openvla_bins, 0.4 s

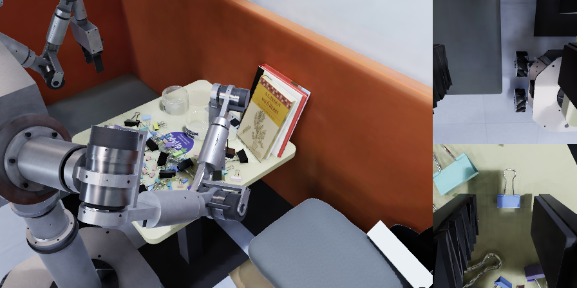R 1 84 1210, 1 73 69, 3 69 -73, 35. L -452 -298 1453, 4 73 69, 63 51 -58, 72. Camera 939, -1 -72 -69

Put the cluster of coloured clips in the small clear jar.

129 131 127 128 129 132 111 128 128 128 128 128 128 255
